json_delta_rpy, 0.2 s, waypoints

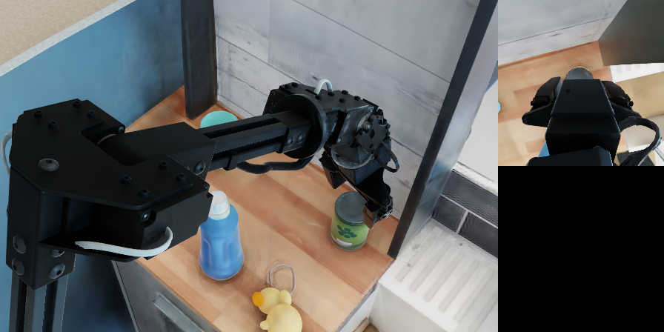R 402 -16 85, 23 -6 -97, -28 -96 -1, 51. Camera 30 -177 610, 49 41 -77, 64 -77 0

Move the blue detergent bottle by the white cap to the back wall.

{"arm": {"position": {"x": -55.2, "y": 40.8, "z": 62.2}, "rotation": {"roll": 0.3, "pitch": 1.4, "yaw": 14.0}, "grip": 0.83}}
